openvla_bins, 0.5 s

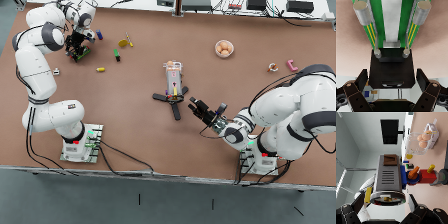R 114 -56 1161, -74 -64 23, -2 36 93, 88. L -643 -377 1448, -52 74 43, 72 65 -25, 88. Camera 1276, 1 -36 -93

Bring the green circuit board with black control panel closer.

128 128 128 128 128 128 255 128 129 129 128 128 128 255
